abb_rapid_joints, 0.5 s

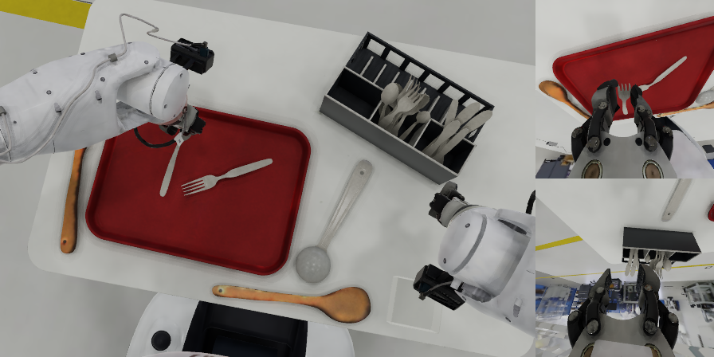R joints 55 -66 -81 -127 -88 -28 16, 375 -279 231, 36 -13 -92, 27 96 -3, 44. L joints 14 -55 8 -78 -6 29 -56, 441 188 102, 6 -6 -100, -20 -98 5, 21. Camera 227 -11 998, 16 4 -99, 22 -98 0
T_ROB_R: MoveAbsJ [54.8,-65.8,-80.7,-126.8,-87.7,-27.7,16.1], vmax, fine, tool0;
T_ROB_R: g_MoveTo 44.4;
T_ROB_L: MoveAbsJ [14.4,-54.6,7.7,-78.4,-5.5,29.0,-55.5], vmax, fine, tool0;
T_ROB_L: g_MoveTo 20.5;

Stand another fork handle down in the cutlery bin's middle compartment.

T_ROB_R: g_MoveTo 45.2;
T_ROB_L: MoveAbsJ [14.8,-56.4,4.9,-86.7,-3.1,34.7,-46.3], vmax, fine, tool0;
T_ROB_L: g_MoveTo 0.0;
